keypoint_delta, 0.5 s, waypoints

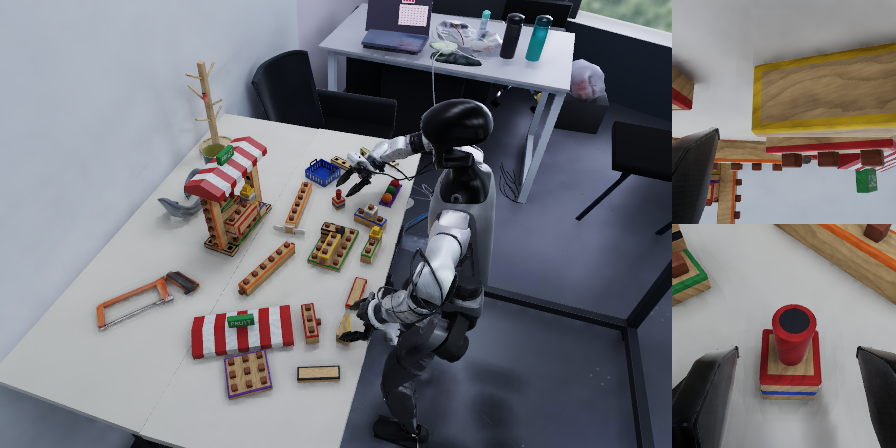R 25 914 1095, -74 50 -45, -52 0 85, 49. L 30 937 627, -66 71 24, -33 1 -94, 81. Camera 972, 0 70 72, 100 0 0

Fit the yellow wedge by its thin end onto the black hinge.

R500500500502500496498500504 L495507501496497495498499504
